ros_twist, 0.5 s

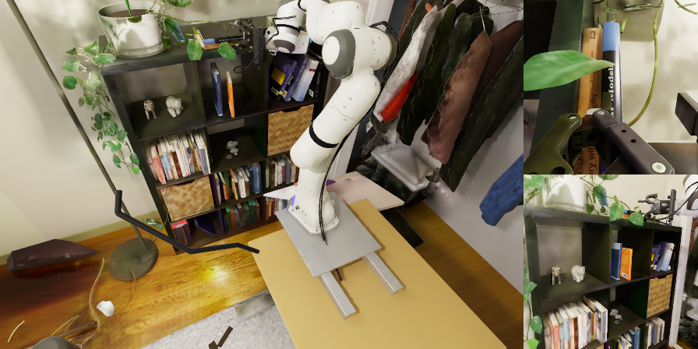R 600 101 794, 72 70 0, 1 -1 100, 63. Camera -646 505 1211, 65 -29 -70, -40 -92 0

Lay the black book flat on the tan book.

twist: {linear: {x: 0.029, y: -0.001, z: 0.000}, angular: {x: 0.00, y: 0.00, z: 0.00}}
gripper: {position: 0.062}
